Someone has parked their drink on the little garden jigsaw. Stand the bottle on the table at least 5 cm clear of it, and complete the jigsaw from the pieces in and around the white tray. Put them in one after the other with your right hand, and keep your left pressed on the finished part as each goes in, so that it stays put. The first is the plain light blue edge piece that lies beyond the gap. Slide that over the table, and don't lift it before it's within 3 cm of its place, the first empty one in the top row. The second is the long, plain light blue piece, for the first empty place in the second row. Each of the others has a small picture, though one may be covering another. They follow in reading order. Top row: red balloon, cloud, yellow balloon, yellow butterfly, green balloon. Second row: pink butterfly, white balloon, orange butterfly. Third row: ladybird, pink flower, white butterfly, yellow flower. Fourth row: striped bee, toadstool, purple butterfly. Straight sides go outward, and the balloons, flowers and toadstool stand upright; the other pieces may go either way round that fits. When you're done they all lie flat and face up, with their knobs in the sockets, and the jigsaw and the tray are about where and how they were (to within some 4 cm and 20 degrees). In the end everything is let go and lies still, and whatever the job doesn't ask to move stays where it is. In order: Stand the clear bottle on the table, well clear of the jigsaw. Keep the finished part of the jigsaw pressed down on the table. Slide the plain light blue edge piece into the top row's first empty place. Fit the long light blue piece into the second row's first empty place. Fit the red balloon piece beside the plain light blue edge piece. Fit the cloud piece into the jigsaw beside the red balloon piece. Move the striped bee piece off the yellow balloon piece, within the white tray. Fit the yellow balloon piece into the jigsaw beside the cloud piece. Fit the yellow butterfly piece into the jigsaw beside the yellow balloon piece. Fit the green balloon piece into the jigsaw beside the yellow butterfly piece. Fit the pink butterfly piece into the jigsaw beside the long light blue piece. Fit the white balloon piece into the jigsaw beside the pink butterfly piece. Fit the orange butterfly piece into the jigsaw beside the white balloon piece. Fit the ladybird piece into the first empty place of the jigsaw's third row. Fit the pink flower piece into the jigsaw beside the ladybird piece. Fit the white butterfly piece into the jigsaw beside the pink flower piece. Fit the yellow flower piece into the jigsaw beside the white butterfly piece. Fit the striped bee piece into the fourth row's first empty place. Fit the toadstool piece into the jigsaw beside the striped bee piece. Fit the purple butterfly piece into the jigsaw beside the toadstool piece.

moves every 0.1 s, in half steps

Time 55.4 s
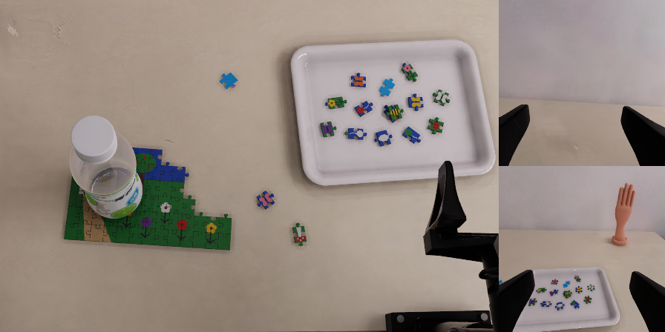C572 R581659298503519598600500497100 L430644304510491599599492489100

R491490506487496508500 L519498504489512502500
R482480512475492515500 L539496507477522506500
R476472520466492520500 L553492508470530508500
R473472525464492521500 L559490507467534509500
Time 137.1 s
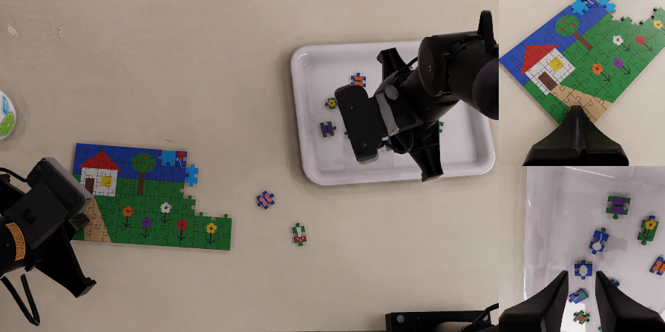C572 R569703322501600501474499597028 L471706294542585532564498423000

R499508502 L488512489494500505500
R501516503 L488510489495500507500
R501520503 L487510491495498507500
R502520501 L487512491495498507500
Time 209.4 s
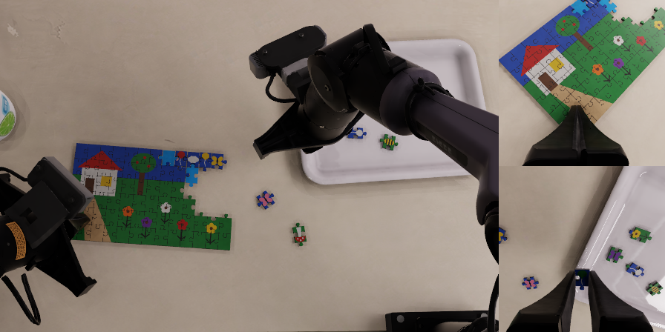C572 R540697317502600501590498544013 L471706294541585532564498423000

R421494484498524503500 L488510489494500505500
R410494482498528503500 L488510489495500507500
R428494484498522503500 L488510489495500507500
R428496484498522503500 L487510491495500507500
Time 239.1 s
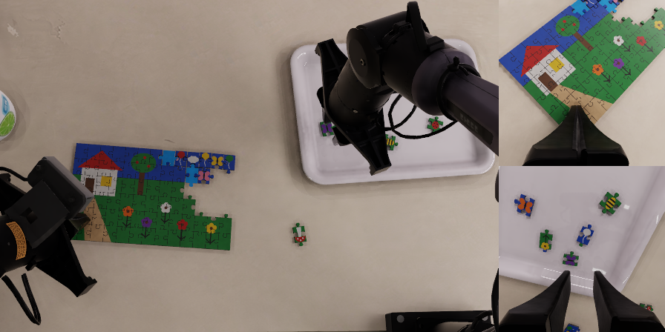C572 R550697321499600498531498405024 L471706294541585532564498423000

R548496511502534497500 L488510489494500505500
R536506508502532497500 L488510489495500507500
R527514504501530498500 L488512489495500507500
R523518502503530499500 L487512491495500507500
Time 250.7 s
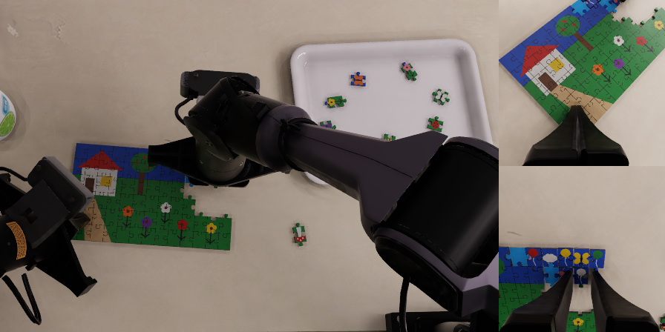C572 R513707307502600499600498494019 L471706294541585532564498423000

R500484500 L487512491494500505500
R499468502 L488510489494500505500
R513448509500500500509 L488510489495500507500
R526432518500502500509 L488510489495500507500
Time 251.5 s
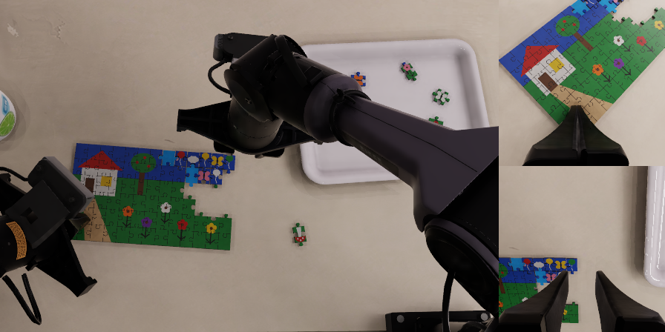C572 R521697315499600499600500491028 L471706294541585532564498423000

R573498546 L488510489494500505500
R571498545 L488510489495500507500
R572500547 L488510489495500507500
R575500547 L487510491495500507500
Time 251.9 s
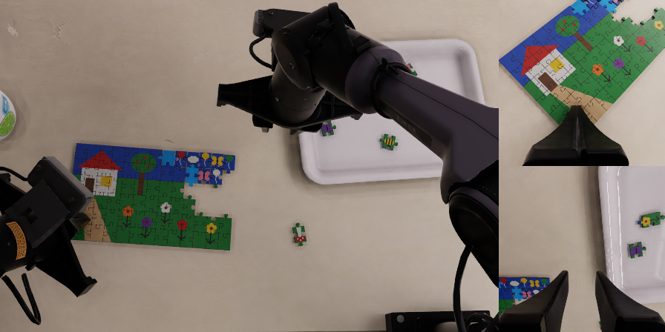C572 R533697322499600499600501491028 L471706294541585532564498423000

R571500545 L487510491494498505500
R571500545 L487510491494498505500
R572500547501496496500 L488512489495500507500
R568502549501496496500 L486512488495500507500
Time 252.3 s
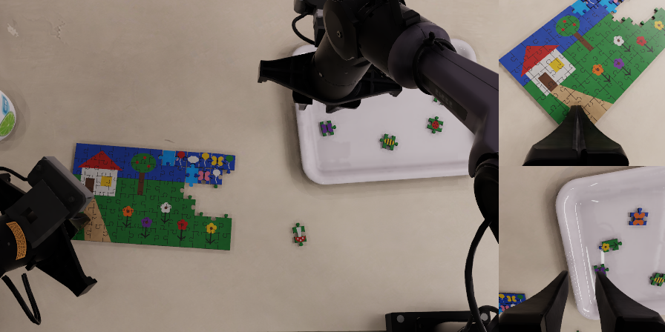C572 R544696330499600500600501491028 L471706294541585532564498423000

R570502551499496494500 L487510491495500507500
R567504547498496496500 L487510491494500505500
R561504542498496496500 L487510491494500505500
R544504531 L488510489494500505500
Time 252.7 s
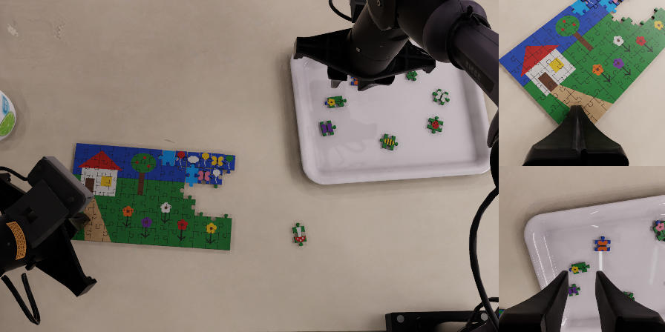C572 R554696337499600500600501491028 L471706294541585532564498423000

R535512524 L488510489495500507500
R528518519 L488512489495500507500
R526522518 L487512491495500507500
R523520516 L487510491495498507500
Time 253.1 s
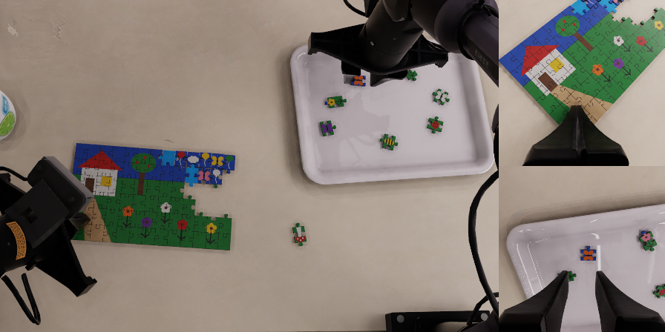C572 R558698339499600499600500492028 L471706294541585532564498423000

R515520513 L487510491495498507500
R508520513 L487510491494500505500
R502520511 L487510491494500505500
R504522508 L488510489494500505500
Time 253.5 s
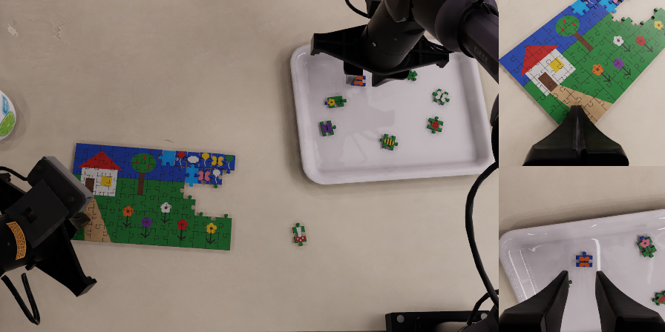C572 R559701340499600499600500492028 L471706294541585532564498423000

R504524505 L488510489495500507500
R505520503 L488510489495498507500
R504516501 L485512490495498507500
R506512499 L485512490494500505500
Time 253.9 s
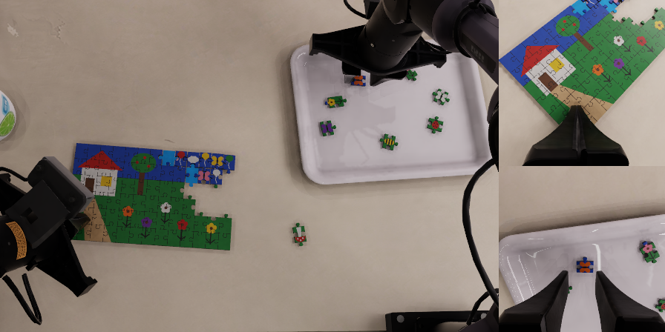C572 R559702341499600500600501492028 L471706294541585532564498423000

R506510499 L487510491494500505500
R506510499 L488510489494500505500
R504510498 L488510489495500507500
R503508499 L488512489495500507500
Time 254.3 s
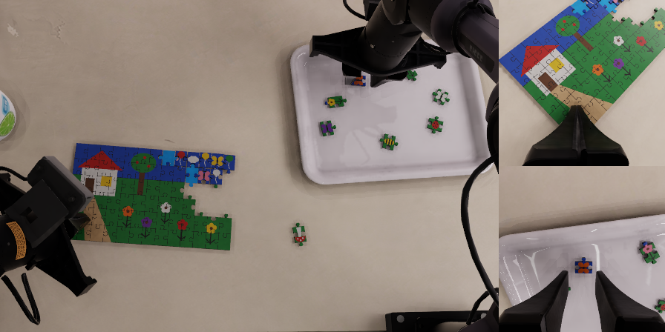C572 R560703340500600499600500493028 L471706294541585532564498423000

R502506501 L485512490495500507500
L487510491495498507500
L487510491494498505500
L487510491494500505500
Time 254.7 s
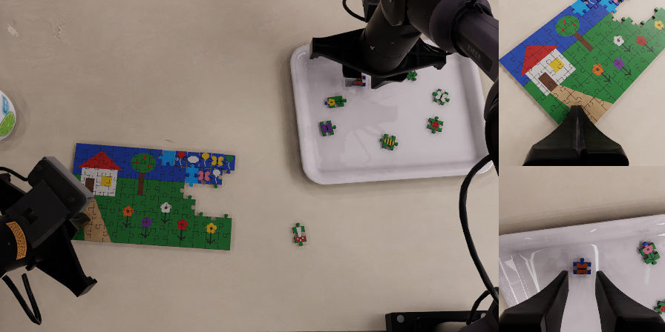C572 R560703340501600499600499493028 L471706294541585532564498423000

L488510489494500505500
L488510489495500507500
L488510489495500507500
L487512491495500507500
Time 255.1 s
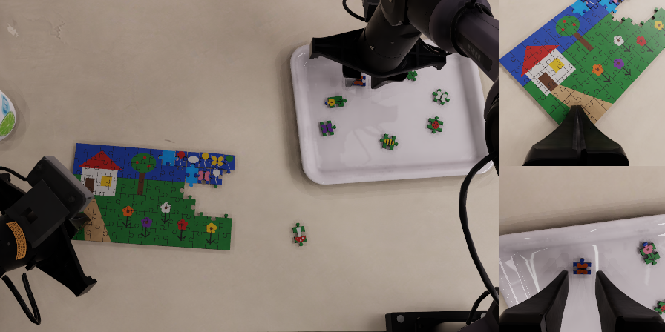C572 R560703340501600499600499493028 L471706294541585532564498423000

L485512490494500505500
L487510491494498505500
R499506502 L488510489495500507500
R501512503 L488510489495500507500
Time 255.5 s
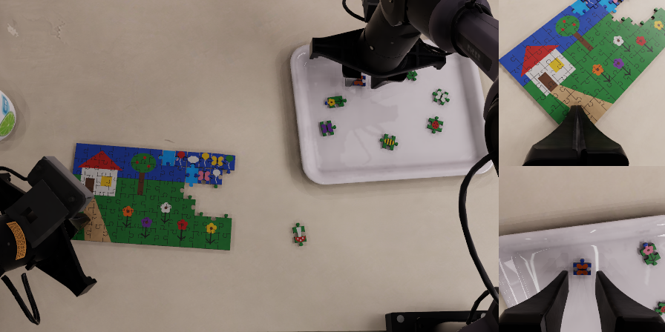C572 R560704340501600499600499493028 L471706294541585532564498423000

R501518503 L487510491495498507500
R500518500 L487510491494498505500
R501518498 L485512490494500505500
R502516497 L486512488494500505500
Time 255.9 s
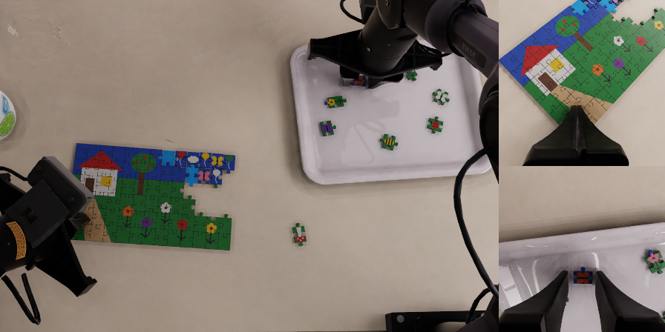C572 R560706342500600500600500493028 L471706294541585532564498423000

R502512494 L488510489495500507500
R503508492 L488510489495500507500
R501506491497500498484 L487510491495500507500
R501506491497500498484 L487510491495498507500
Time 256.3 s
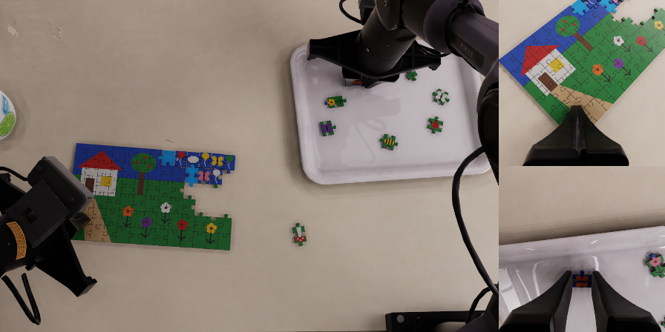C572 R560707342501600500600499493019 L471706294541585532564498423000

R501506491498500499492 L485512490494498505500
R501506491497500501494 L485512490494500505500
R501504491497500501494 L488510489494500505500
R501504491498500499494 L488510489495500507500
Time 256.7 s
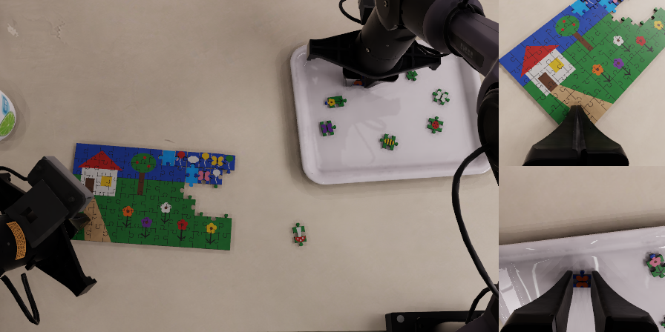C572 R560707342501600500600499493018 L471706294542585532564498423000

R501496491498500499504 L488510489495500507500
R500488493 L485512490495500507500
R502470494 L487510491494498505500
R501452496 L487510491494498505500
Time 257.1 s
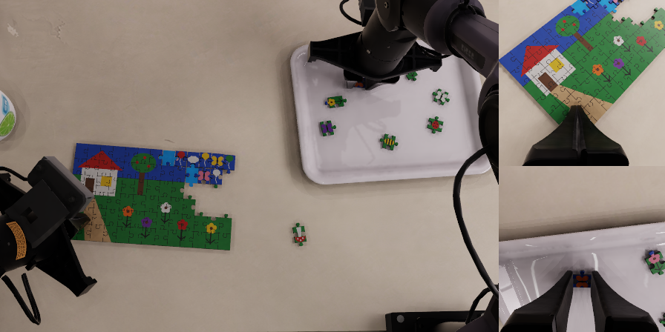C572 R560706341501600499600499494018 L471706294541585532564498423000

R490438493500486500500 L488510489495500507500
R479428495502470501500 L486512488495500507500
R459442489504456501500 L485512490495500507500
R442460479506452502500 L485512490494500505500
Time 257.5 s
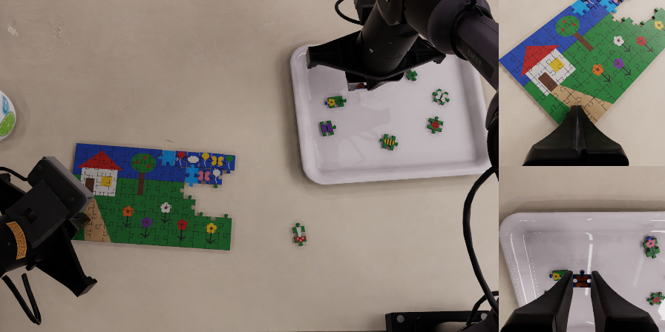C572 R557699337502600497600498509018 L471706294541585532564498423000

R428474470506450502500 L487510491494500505500
R427482462503452502500 L488510489494500505500
R425484460503452502500 L488510489495500507500
R425482465505452503500 L488510489495500507500
